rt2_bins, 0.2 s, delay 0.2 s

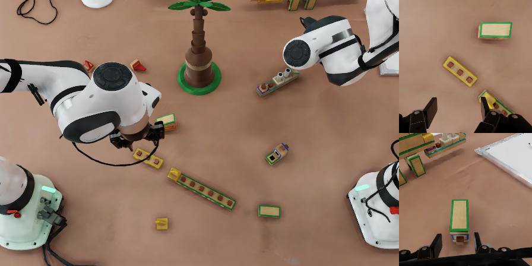R 486 -383 76, 55 -42 -72, -60 -80 1, 50. L 111 169 164, 0 -1 -100, 22 -97 1, 65. Camera -236 -6 1048, 40 2 -92, 0 -100 -2

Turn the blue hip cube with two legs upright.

0 128 128 128 128 128 128 114 128 128 128 128 128 128 71
